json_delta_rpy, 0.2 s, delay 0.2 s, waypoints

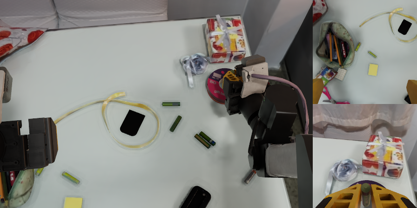R 481 -184 87, 95 19 -26, 20 -98 0, 9. L 272 228 301, 44 0 -90, 0 -100 0, 94. Camera 60 32 786, 46 -4 -89, -9 -100 0

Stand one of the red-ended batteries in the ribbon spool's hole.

{"right": {"position": {"x": 9.3, "y": 1.2, "z": -28.0}, "rotation": {"roll": -0.6, "pitch": 2.3, "yaw": -1.1}, "grip": 0.04}, "left": {"position": {"x": 0.0, "y": 0.0, "z": 0.1}}}
